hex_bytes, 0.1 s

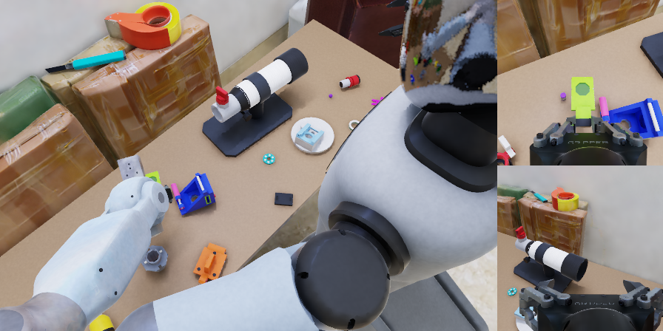R 322 641 791, -77 57 28, 33 -1 94, 103. L -226 873 430, -12 87 47, 95 -4 31, 23. Camera 1415, 0 86 51, 100 0 0

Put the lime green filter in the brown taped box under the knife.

80080080080080080000081D82E82E80F7FC7B5FFF
